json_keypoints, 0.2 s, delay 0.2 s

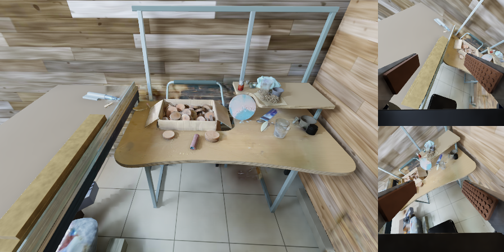R 325 -509 480, 77 -1 -64, -35 -85 -40, 75. L 326 526 493, 79 -1 -62, 29 -88 38, 75. Base. Head 0 37. Camera 18 -1 733, 79 0 -61, 0 -100 0
{"right": {"points": [233.1, -508.0, 556.5, 341.9, -469.0, 499.0, 308.6, -549.7, 460.4]}, "left": {"points": [231.1, 527.4, 566.6, 339.1, 484.4, 510.6, 312.0, 567.6, 474.5]}, "base": [0.0, 0.0, 0.000], "head": [0.000, 0.653]}

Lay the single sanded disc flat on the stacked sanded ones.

{"left": {"points": [231.3, 528.2, 566.4, 339.3, 485.3, 510.4, 311.9, 568.4, 474.2]}, "base": [5.7, 0.0, -0.010]}
